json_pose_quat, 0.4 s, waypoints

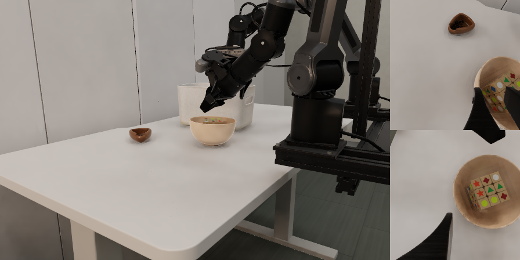R 301 97 143, -13 47 -88, 96 27 1, 79. L 284 228 128, 75 -12 -65, 4 -97 23, 28. Camera -158 921 247, 56 -80 -22, -82 -57 -1
{"right": {"position": [0.301, 0.097, 0.143], "rotation": [0.198, -0.585, -0.772, -0.153], "gripper": 0.079}, "left": {"position": [0.284, 0.228, 0.128], "rotation": [0.097, 0.905, 0.067, 0.410], "gripper": 0.028}}

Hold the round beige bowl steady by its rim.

{"right": {"position": [0.307, 0.116, 0.134], "rotation": [0.207, -0.535, -0.805, -0.150], "gripper": 0.078}, "left": {"position": [0.296, 0.223, 0.100], "rotation": [0.102, 0.901, 0.073, 0.415], "gripper": 0.027}}
